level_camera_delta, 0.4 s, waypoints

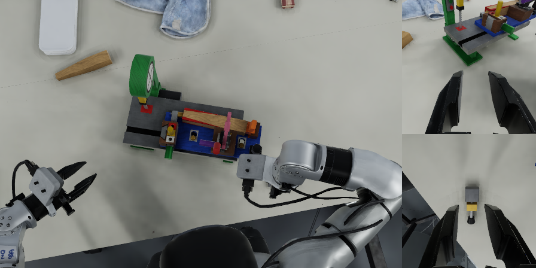R 163 884 127, 2 100 -1, 22 1 98, 28. L -229 816 138, 68 36 64, 69 -2 -72, 28. Camera 926, 0 97 26, 100 0 0

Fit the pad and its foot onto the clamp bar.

R501524500501499501501 L500500500500500500501
